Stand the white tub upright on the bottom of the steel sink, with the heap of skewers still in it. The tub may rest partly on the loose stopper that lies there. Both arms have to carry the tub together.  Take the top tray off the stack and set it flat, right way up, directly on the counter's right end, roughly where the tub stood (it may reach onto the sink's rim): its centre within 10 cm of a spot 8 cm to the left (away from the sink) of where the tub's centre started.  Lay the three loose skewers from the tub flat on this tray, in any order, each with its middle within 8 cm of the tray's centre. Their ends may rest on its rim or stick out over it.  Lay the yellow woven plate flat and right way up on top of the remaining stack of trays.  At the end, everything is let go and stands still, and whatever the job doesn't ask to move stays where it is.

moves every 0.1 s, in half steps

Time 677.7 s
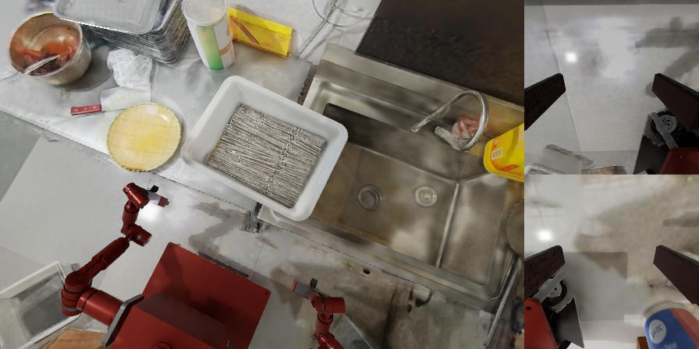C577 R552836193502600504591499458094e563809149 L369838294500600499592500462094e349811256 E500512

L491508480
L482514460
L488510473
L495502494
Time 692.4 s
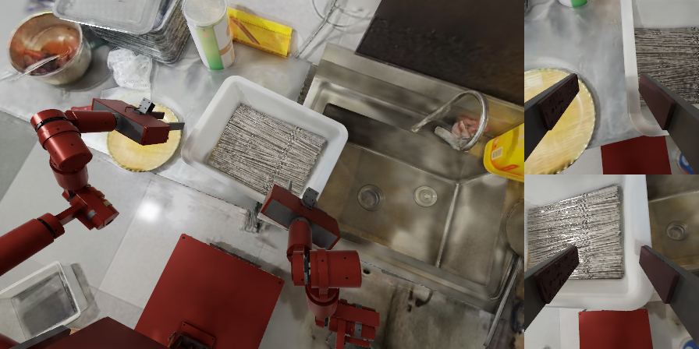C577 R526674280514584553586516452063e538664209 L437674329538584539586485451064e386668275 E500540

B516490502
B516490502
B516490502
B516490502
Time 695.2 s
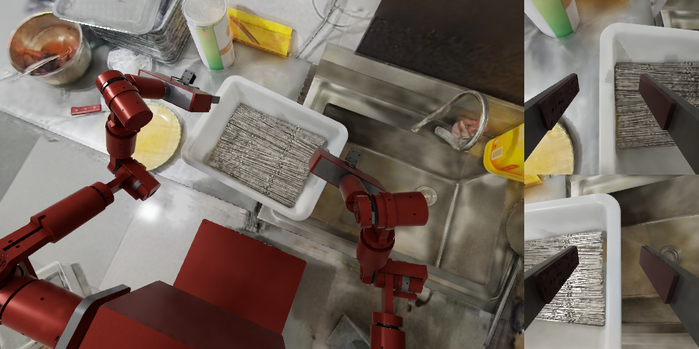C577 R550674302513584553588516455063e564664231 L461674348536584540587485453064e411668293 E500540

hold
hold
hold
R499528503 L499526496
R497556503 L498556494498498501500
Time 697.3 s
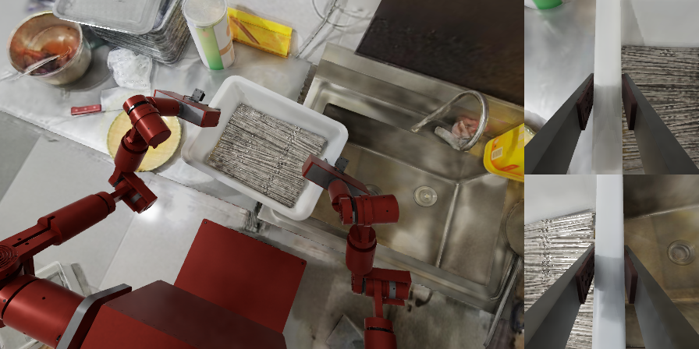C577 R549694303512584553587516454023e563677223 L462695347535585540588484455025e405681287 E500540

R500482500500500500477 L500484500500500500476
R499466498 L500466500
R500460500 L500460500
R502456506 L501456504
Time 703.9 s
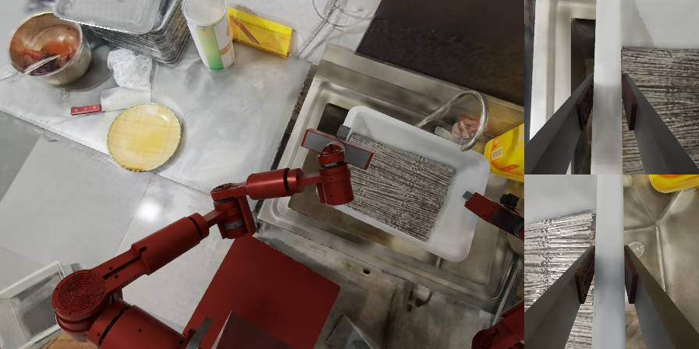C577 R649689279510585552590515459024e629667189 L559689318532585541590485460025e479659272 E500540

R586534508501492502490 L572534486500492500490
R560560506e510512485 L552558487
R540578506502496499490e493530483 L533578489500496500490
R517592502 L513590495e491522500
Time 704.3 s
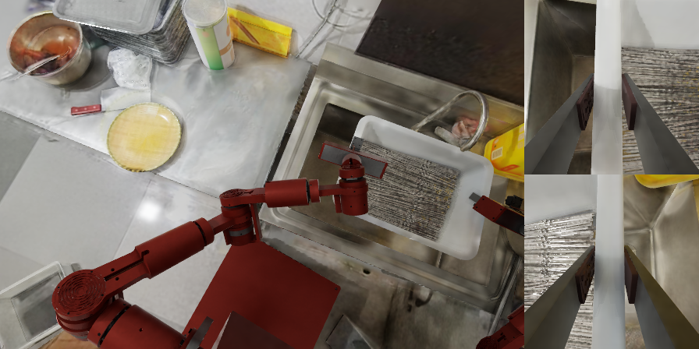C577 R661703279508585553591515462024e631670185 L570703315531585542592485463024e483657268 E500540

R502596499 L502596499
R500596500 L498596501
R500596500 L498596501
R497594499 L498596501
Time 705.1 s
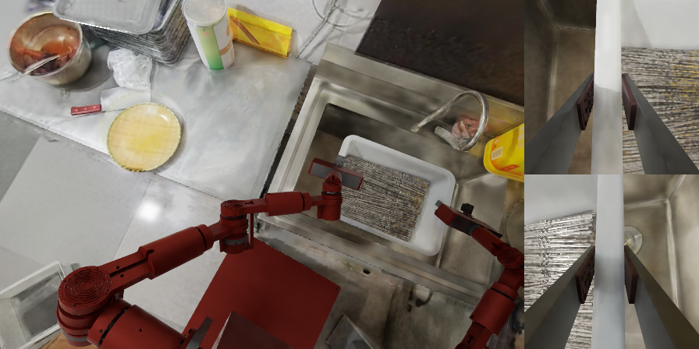C577 R661743279507585552591516462024e626682178 L570744315531585542592484463024e482666264 E500540

R498542501 L496542502
R501532502 L497530504e507488501
R500528500 L498528501
R500528500 L496530502
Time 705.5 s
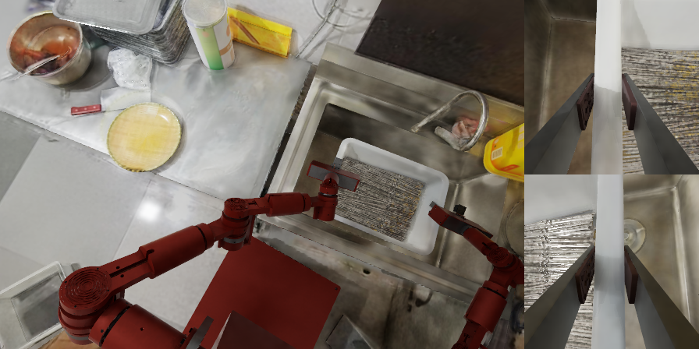C577 R661750279507585553591516462024e625685178 L570750315531585542592484463024e484665264 E500540

R501532502 L499534503
R498518501 L498520501
R500506500e495492503 L496506502e498498496
Re495482503 L496504502e500490496
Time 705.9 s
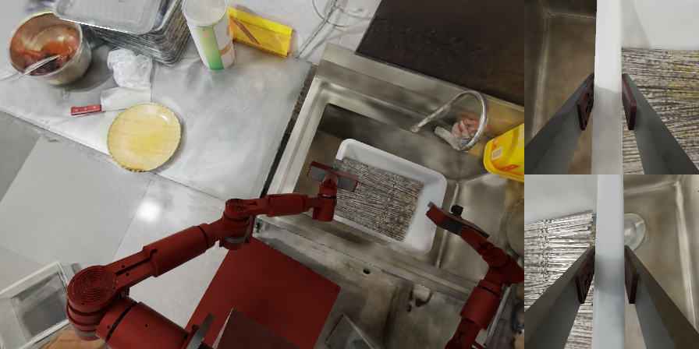C577 R661753279508585553591516462024e625689178 L571753315532585542592484463024e484669264 E500540

Re498484501
Re500486500
Re500484500 L496502500
Re498484501 L496502500
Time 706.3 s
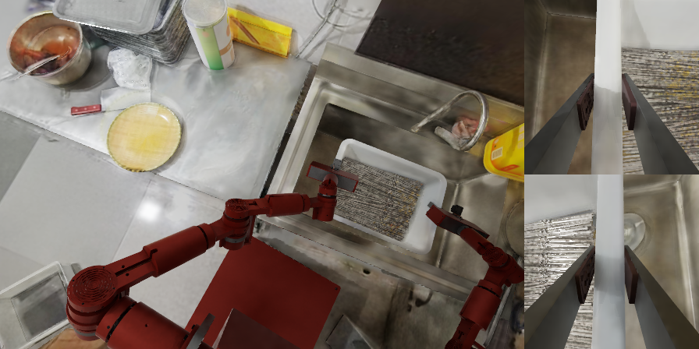C577 R661753279508585553591516462024e625689178 L571753316532585542592484463024e484669264 E500540

Re498484501
Re500486500
Re500486500
R498500501500500500532 L500500500500500500532
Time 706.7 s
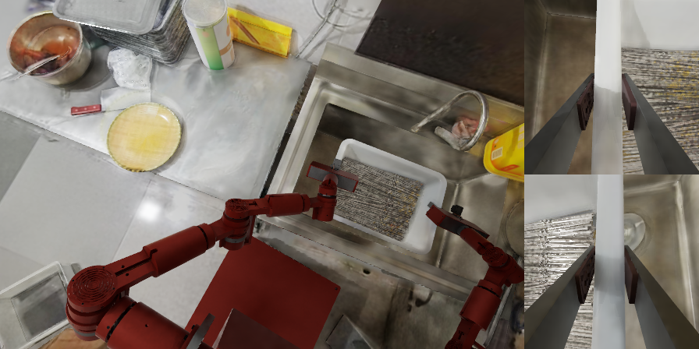C577 R661753279508584553591516462024e625688178 L571753316532585543592484463024e484669264 E500540

R498500501500500500532 L500500500500500500533
R500500500499502503524 L500500500500500500525
R498504496 L500500500500500500505
R498476496 L497474499
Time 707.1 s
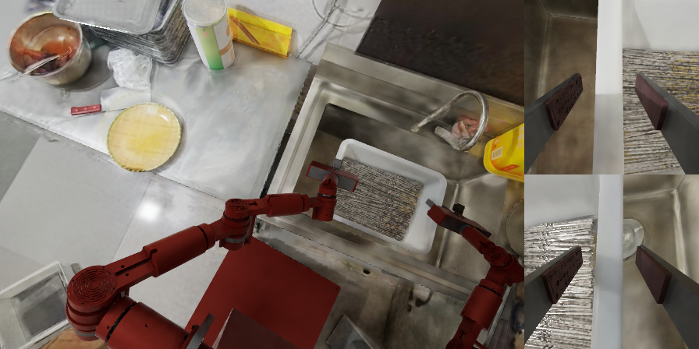C577 R662751281508584554592514464055e625688178 L571752316532585543592484463056e483669265 E500540

R500452496 L494448501
R498440492 L494438501
R495438487 L489434501e481514511
R481430474 L485418497e481520506
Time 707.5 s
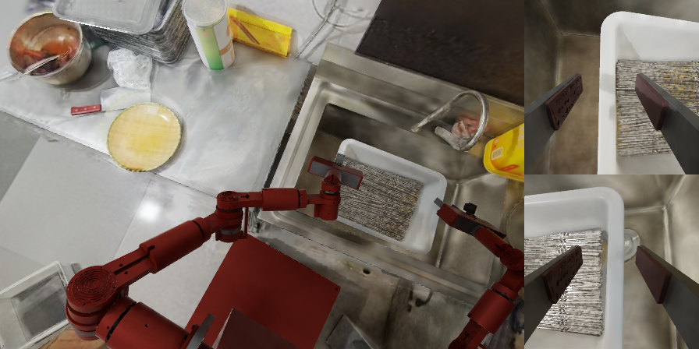C577 R661737279508584554592514464055e626687178 L569737316532584543592485463056e478670270 E500540

R468420463 L479406491
R464416460 L477400492
R463416457 L478398494
R467424456 L467400502505506504500e493486515
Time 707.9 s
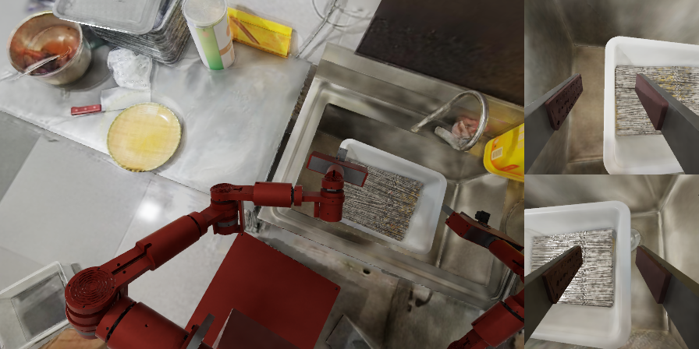C577 R654718270508584554592514464055e626689176 L564716314531584543591486462056e475668275 E500540

R470432457 L457402510507510508500e489486517
R474452462496504502500 L444418522511514512500
R482464467496506500500 L434426534516520516500
R489482472496504500500 L429444541517522518500
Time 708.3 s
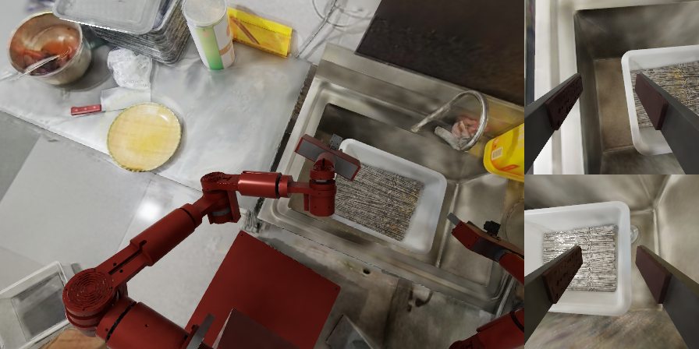C577 R650707263510584553592513462055e627688176 L551698320529583548586499450056e469664281 E500540

R495494478494504501500 L429458546518522520500
R496498480494506501500 L428462548520522519500e457504526
R496500480496504500500 L429464546519524517500e456512520
R495500478496504500500 L429466546517522518500
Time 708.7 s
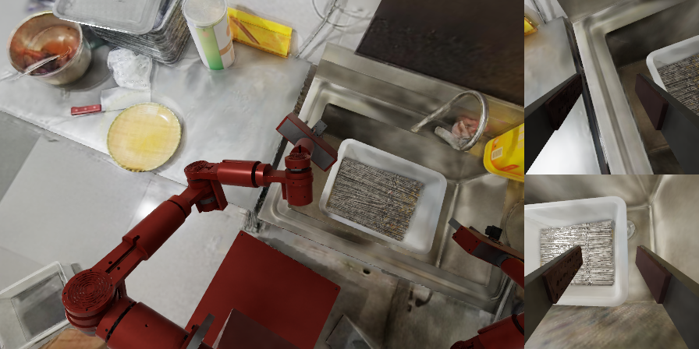C577 R649706259511586550591511461055e627688176 L536690330527580554575519436056e459664288 E500540

R495500478494504501500 L429466546518522520500
R496500480494504501500 L429464546518524520500
R496500480496506502500 L429464546518524520500e446502518
R496500480496506502500 L428462548520522519500e448508513
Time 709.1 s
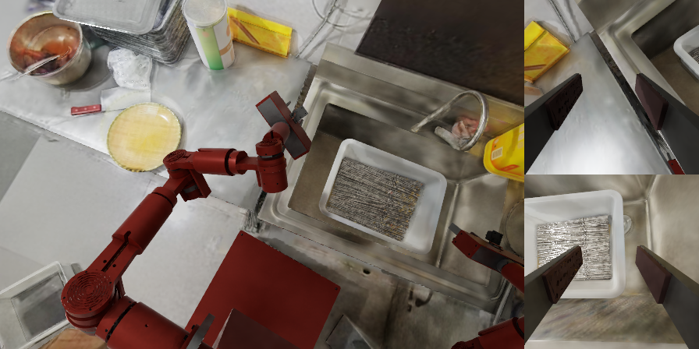C577 R649705255513587547591509459055e628688176 L523682339526576560560537429056e448662293 E500540

R496500480496504500500 L429464546517522518500
R496500480496504500500 L429466546517522518500
R495500478494504501500e491502505 L429464546520522519500
R495500478494504501500e491500505 L429464546518524520500
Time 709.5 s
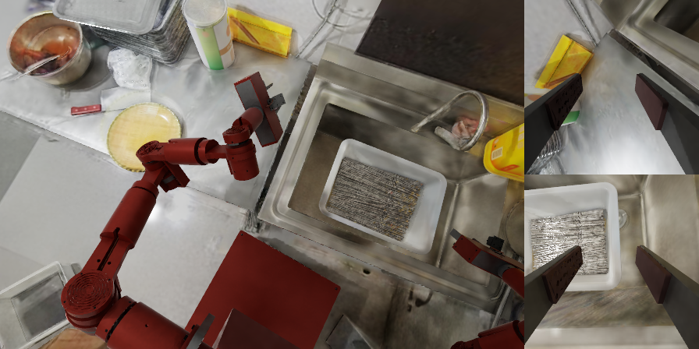C577 R648705251515589543590506457055e627688176 L506674350526570566537556426056e430658298 E500540

R494500481496506500500 L428462547517524518500e426488506
R496500480496506500500 L428462547519522517500e426492502
R495500478496504502500 L429466546520522519500
R496498480496504502500 L429464546518524520500
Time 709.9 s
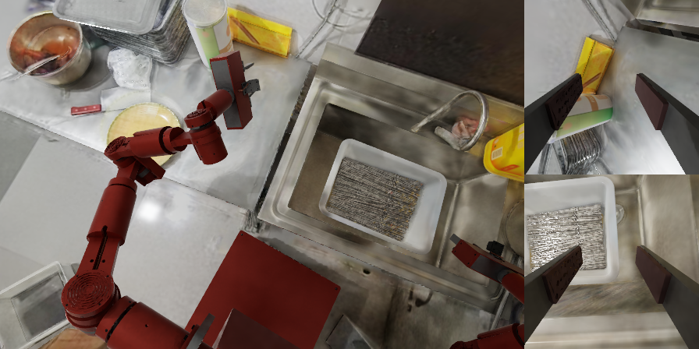C577 R647704247516590541590504456055e627689176 L491666360530564571515570430056e413654299 E500540

R496500480494506501500 L428464544518522520500
R495500478494506501500 L428464544520522519500
R496498480496504500500 L429462546519522517500
R496500480496504500500 L431462545517522518500
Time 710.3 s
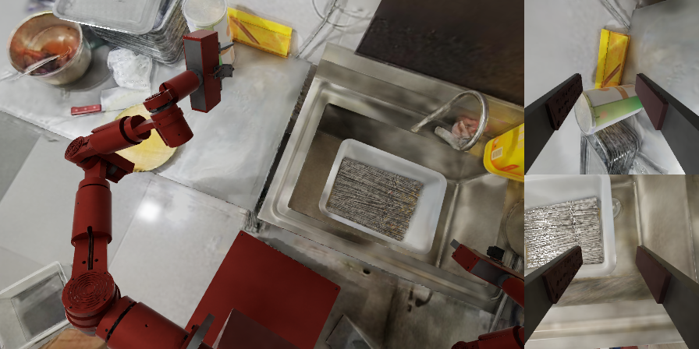C577 R647703243518591538589502454055e628688176 L476657370534558574492580441056e395648296 E500540

R496500480496504500500 L430464543517524518500
R497500481496504500500 L441470537515520515500
R496500484 L453476530511514512500e460484481
R497502490 L475488516506506506500e484494491
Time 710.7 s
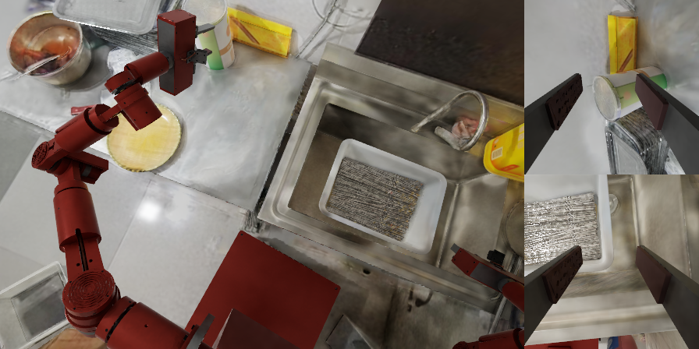C577 R646703240519591536589500453055e628688176 L464651377538554575476584451056e384643291 E500540

R498502496 L495498503
hold
R498502496
R498504496
R499504498
hold
R496502497
R496502497
R498502496
R498502496
R498504496
R497504499
R497502499e491500505
R498502496
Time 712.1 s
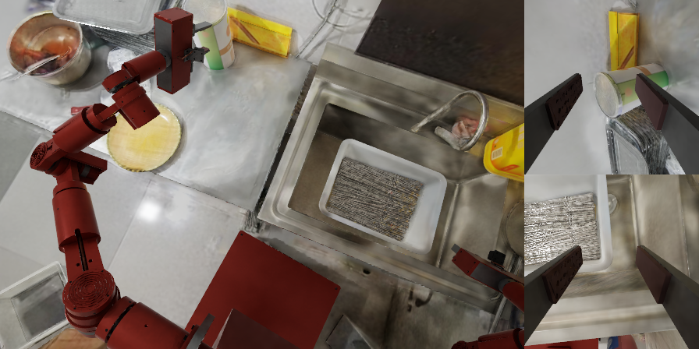C577 R647703240519591536588500453055e628688176 L463651377537554575477584452056e383643291 E500540

R498502496
R496502497 B500504504
R496504497 B501509507
B502514511
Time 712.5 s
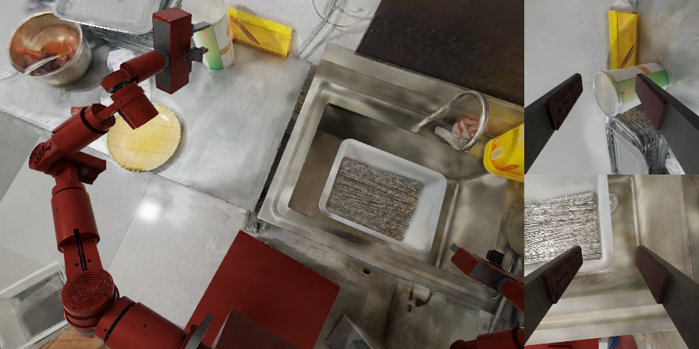C577 R645703241519592535588500453055e627688178 L461651378537554576477584451056e381643291 E500540

B502517512
B503518513
B503518514
B503518514
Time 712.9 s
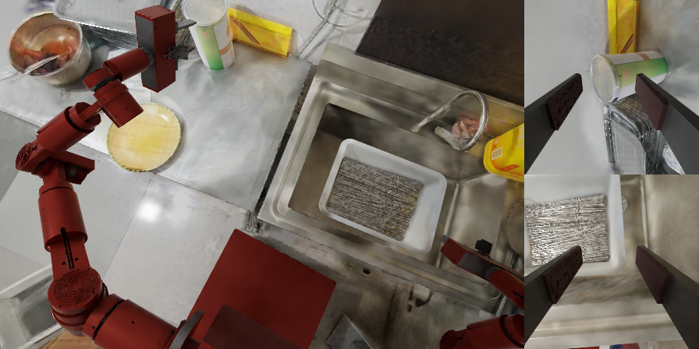C577 R639703247518592536589500455055e622688183 L452651379535554577478584451056e374643290 E500540

B503518514
B503518514
B503518513
B503518513
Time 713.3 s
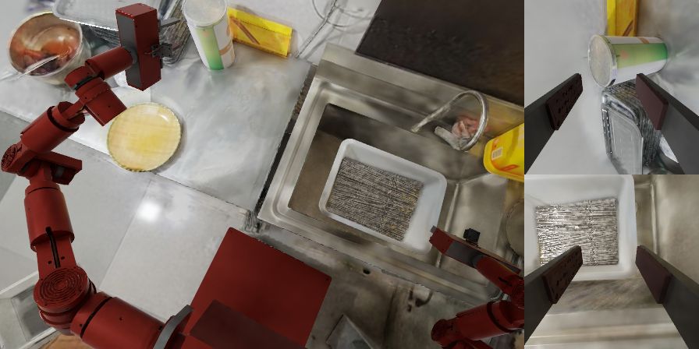C577 R633703254517592536591500458055e617688190 L442651381533554578479584450056e367643290 E500540

B503518513
B503518513
B503518514
B503518514
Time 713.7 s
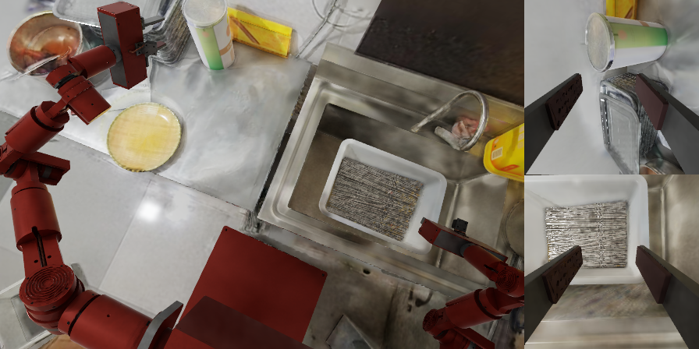C577 R626703260516592537592500460055e613688196 L432651382531554578481584450056e359643289 E500540

B503518514
B503518514
B503518513
B503518513
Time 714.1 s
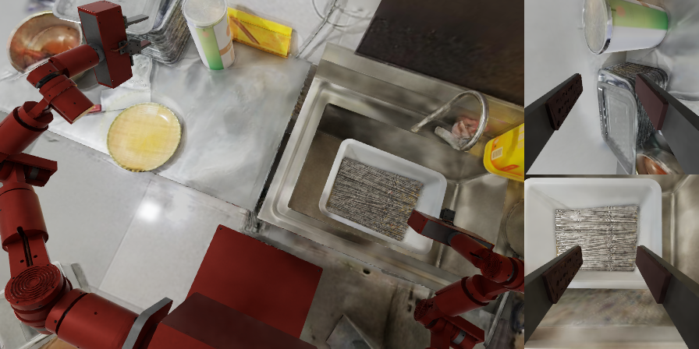C577 R619703267515592537593500463055e608688202 L421651383529554579482584449056e352643288 E500540

B503518513
B503518513
B503518514
B503518514
